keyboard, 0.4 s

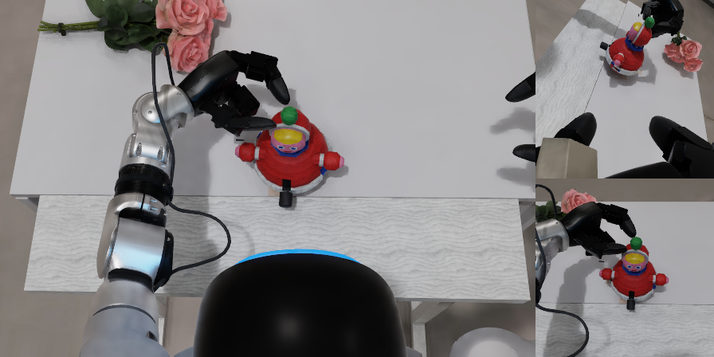R 249 643 304, -83 55 12, -15 -43 89, 49, tips -12 47 129, -16 105 126, -48 36 55. L -30 681 347, 87 1 -49, 49 -3 87, 26, tips 18 67 124, 18 100 128, 51 47 52. Camera 845, -6 93 35, 100 6 0

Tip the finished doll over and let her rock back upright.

R> z6 L> a8 w4 z6
